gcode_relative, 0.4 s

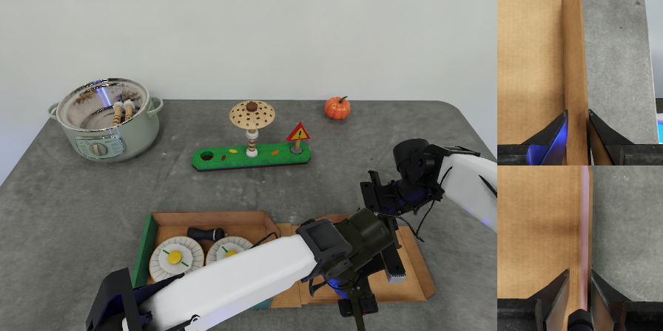R 391 -285 41, 13 33 -93, 99 0 13, 15. L 221 -241 47, -10 -48 -87, -99 2 10, 16. Camera 73 -34 605, 65 0 -76, 0 -100 0

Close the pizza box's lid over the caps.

T1 G91 G1 X1.2 Y-3.0 Z30.0 A0.2 B0.1 C0.1 S19.2
T2 G91 G1 X0.4 Y2.3 Z-0.8 A-0.1 B0.5 C0.6 S0.0
